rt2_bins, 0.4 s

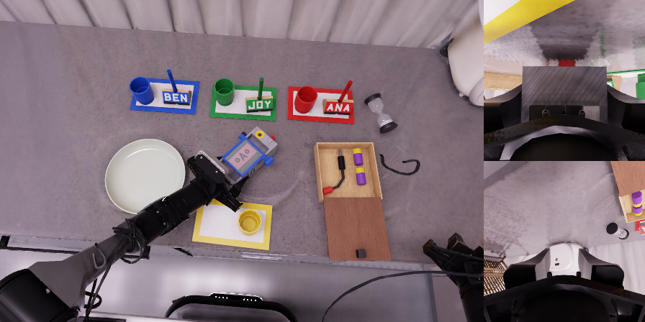R 225 -430 189, 66 -37 -65, 49 87 0, 37. L 396 4 45, 64 -57 -51, 66 75 0, 70. Camera 152 -26 762, 35 1 -94, 5 -100 1

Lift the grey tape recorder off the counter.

0 132 139 129 145 126 131 141 134 121 153 138 93 108 169
